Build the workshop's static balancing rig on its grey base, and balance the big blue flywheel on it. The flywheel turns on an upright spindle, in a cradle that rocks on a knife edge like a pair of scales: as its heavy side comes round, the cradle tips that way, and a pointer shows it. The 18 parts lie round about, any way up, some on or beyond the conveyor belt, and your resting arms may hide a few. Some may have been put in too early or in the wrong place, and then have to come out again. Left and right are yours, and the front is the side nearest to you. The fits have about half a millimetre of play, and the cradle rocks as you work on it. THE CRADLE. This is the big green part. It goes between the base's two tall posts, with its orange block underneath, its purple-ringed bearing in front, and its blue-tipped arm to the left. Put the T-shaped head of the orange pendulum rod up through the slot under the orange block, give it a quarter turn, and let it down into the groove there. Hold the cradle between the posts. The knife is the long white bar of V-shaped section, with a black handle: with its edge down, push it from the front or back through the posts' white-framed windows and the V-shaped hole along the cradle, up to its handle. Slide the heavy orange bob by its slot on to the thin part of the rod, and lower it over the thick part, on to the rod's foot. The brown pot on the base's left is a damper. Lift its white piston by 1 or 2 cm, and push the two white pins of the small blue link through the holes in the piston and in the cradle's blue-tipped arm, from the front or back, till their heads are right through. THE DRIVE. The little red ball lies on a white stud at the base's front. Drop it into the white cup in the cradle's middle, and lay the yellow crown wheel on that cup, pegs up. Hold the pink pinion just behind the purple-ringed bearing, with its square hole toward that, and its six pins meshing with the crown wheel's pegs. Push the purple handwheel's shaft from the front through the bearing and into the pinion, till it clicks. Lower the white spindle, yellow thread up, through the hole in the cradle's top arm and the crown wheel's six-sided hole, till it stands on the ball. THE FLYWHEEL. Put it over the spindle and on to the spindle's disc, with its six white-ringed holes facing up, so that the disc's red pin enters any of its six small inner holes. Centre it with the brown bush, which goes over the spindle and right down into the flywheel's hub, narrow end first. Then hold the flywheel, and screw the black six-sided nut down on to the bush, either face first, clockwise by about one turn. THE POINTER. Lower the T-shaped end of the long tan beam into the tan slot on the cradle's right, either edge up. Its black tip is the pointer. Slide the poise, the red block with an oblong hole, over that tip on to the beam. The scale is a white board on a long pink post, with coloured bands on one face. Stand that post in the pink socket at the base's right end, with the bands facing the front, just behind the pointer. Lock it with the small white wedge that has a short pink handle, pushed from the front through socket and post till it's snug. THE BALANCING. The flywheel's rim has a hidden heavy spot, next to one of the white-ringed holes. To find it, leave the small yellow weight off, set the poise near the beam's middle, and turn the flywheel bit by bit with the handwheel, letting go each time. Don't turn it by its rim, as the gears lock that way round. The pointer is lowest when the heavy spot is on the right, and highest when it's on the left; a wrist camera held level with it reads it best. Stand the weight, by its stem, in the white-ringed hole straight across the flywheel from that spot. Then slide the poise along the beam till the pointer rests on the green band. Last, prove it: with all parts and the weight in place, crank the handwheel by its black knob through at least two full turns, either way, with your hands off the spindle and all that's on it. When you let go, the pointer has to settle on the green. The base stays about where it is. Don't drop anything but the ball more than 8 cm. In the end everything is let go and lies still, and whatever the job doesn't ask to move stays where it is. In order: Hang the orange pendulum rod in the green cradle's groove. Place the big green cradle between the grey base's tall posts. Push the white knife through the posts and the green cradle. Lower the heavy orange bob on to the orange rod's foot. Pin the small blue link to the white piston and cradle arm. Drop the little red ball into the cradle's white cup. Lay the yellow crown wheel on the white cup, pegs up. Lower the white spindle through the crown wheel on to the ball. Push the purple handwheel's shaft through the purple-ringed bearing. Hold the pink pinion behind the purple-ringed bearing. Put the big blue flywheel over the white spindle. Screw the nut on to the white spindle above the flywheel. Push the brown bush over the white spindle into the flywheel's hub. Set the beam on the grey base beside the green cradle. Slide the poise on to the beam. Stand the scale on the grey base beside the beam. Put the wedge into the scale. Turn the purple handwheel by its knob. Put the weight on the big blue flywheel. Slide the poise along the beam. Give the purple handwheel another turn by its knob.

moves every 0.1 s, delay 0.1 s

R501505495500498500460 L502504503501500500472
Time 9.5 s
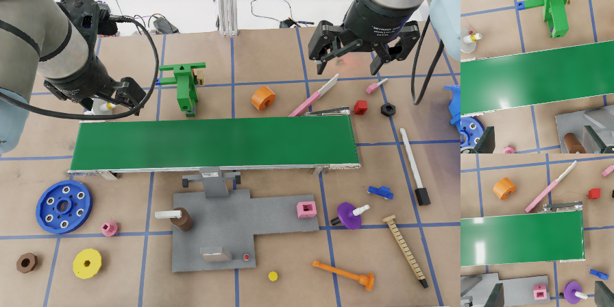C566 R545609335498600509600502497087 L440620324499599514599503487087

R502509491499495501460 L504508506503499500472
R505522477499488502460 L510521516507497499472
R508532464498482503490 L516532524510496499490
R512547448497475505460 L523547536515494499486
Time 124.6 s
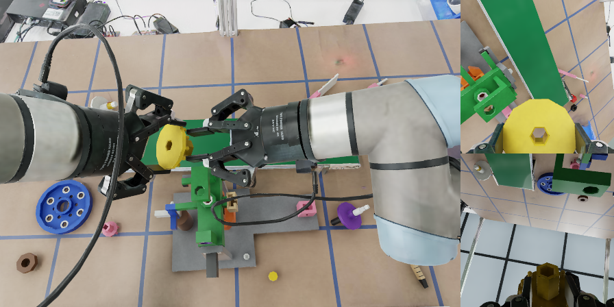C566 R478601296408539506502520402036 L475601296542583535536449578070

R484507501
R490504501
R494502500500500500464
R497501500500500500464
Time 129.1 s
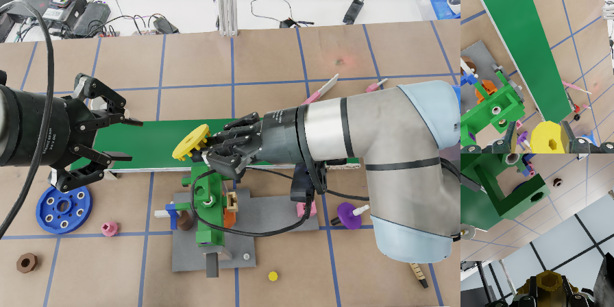C566 R482606296410542506470446422025 L459597299536587534535454581046

R517513497444525502490 L453561562491488513500
R517514497445525502490 L450566566491488514500
R517514496445525502490 L449568568490487514500
R517514496445525502490 L448568569491487514500
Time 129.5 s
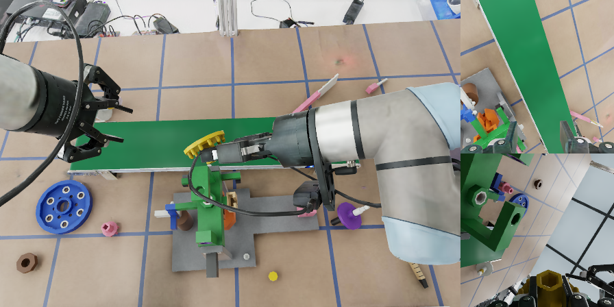C566 R487610296410544505457416468025 L446614316522593529531465589046

R516515495445526502490 L448568569490487514500
R516515495445526502490 L447569569490487514500
R515516495445526502490 L447569569490487514500
R515517494445526503490 L447569569490487514500
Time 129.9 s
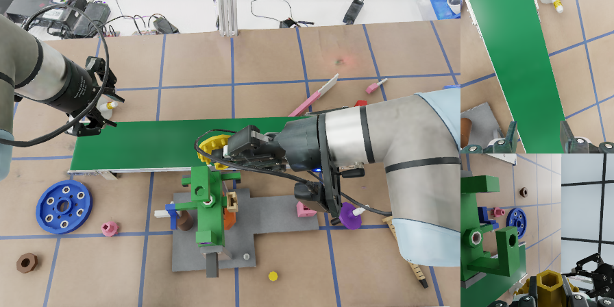C566 R491613295411544504457412518025 L433630332508597522524476594046

R515518494445526503490 L447569570490487514500
R515519493445526503490 L448569570490487514500
R515521493445526503490 L448569570491487514500
R514522492445526502490 L448569569491487514500
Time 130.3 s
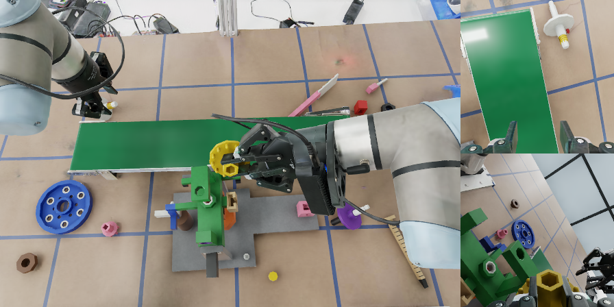C566 R494617293410544503466427559025 L422645347496599515517485597046

R514525492445525502490 L449568568491487514500
R513528492445525502490 L450566566491488514500
R512533491447524502490 L455559559492489512500
R511537491450523502490 L460553552492490511500
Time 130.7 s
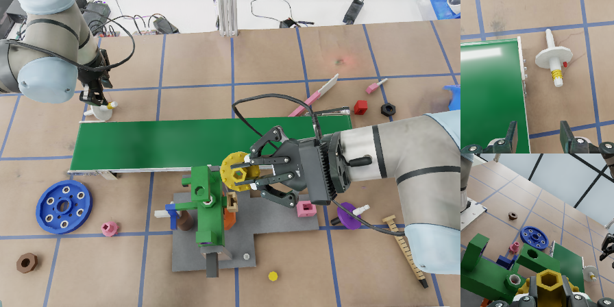C566 R498624291410544502485466593025 L409662365482598506507495600046

R507540491459519502490 L469541539494492508500
R503542491468515502490 L477531529495494506500
R493535492479510501490 L485520518497496504500
R484528493486506501490 L491512511498498502500
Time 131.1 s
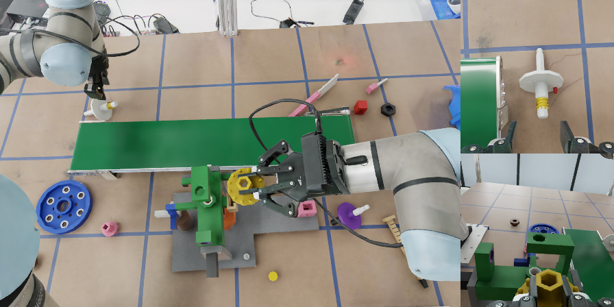C566 R498634289410543501499494600025 L403670372477597501501500600046

R479519495492503501490 L495507506
R476512496496502500490 L497504503
R482507497 L498503501
R487504498 L499502500
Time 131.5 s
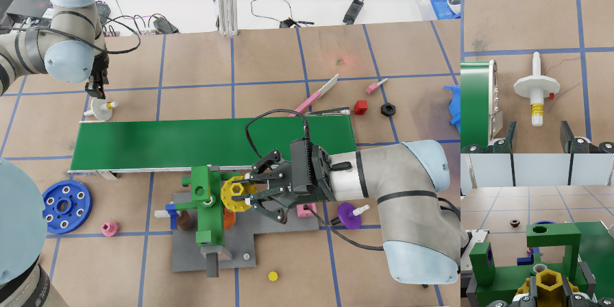C566 R494637289410543501501499600025 L402671373476597500501500600046

R493503498
R496502499
R498502499
R499501499
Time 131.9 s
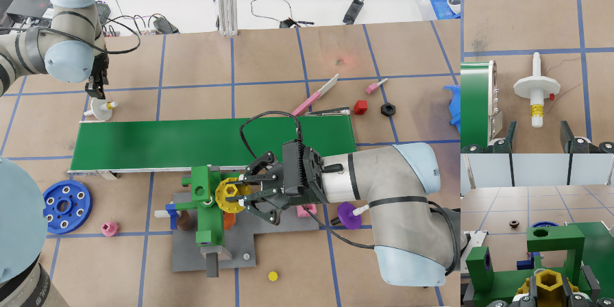C566 R492637288410543502501499600025 L402671373476597500501501600046

hold
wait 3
R495502499 L499506500
R491503499 L497512500
R484505499 L493527500
